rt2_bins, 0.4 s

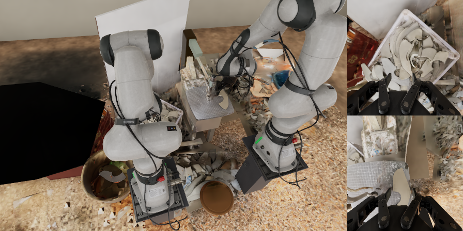R 392 -234 11, 1 13 -99, -10 -99 -13, 69. L 439 234 -129, 16 -2 -99, -15 -99 0, 68. Camera -361 316 990, 56 -18 -81, -29 -96 1

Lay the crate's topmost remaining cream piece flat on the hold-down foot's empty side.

0 128 127 137 128 128 128 58 140 125 119 129 130 136 75
